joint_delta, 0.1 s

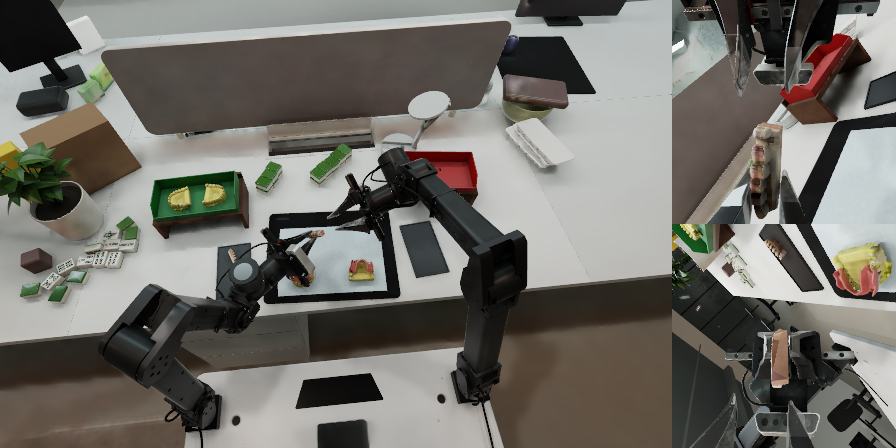R joints 18 110 97 -59 -64 63, 346 -29 212, -14 90 -42, -63 -41 -66, 31. L joints -32 96 27 71 17 44, 338 38 167, 66 -75 2, -54 -49 -69, 16. Camera -86 -1 887, 53 -3 -84, -9 -100 -2

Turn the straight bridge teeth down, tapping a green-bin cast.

R500501503502511500499 L497499501509487499495
